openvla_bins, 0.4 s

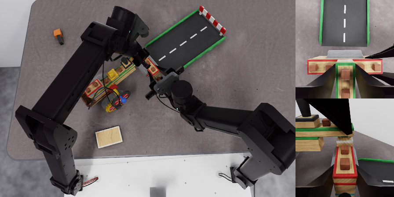R 20 -107 719, -56 -69 45, 78 -63 0, 31. L -21 -163 679, 42 -5 91, 61 76 -23, 31. Camera 765, 0 -30 -95

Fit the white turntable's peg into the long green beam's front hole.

131 129 138 118 117 133 0 133 128 140 117 117 131 0
